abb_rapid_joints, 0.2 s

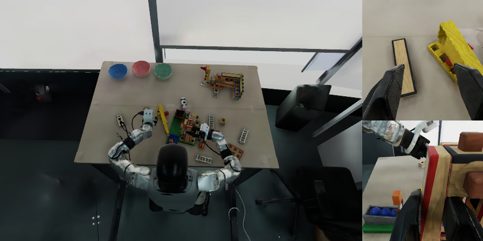R joints -35 -51 36 12 58 -11 57, 304 -57 142, 22 98 0, 98 -22 0, 20. L joints -56 63 -50 -6 -95 23 46, 403 162 108, 86 -1 -51, 0 -100 2, 52. Camera -180 -18 1139, 48 0 -88, 4 -100 2
T_ROB_R: MoveAbsJ [-35.2,-50.5,35.7,12.4,58.3,-11.4,57.3], vmax, fine, tool0;
T_ROB_R: g_MoveTo 20.1;
T_ROB_L: MoveAbsJ [-55.8,62.5,-50.0,-6.4,-94.9,22.6,46.0], vmax, fine, tool0;
T_ROB_L: g_MoveTo 52.0;

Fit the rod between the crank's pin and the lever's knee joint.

T_ROB_R: g_MoveTo 0.0;
T_ROB_L: MoveAbsJ [-52.2,57.9,-50.5,-0.4,-89.9,17.1,50.3], vmax, fine, tool0;
T_ROB_L: g_MoveTo 52.7;
